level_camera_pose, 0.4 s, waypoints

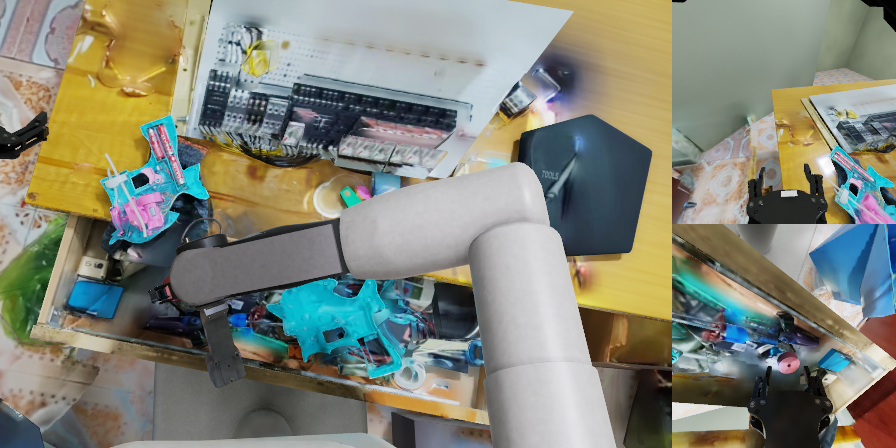R -127 918 113, -26 96 7, -91 -22 -34, 56. L -326 726 306, 21 57 79, 96 1 -27, 70. Camera 966, 12 97 23, 99 -12 0
R468729278474596507409478466056 L418682326521557579596501473070

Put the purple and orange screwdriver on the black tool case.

R468728278473596506409477465057
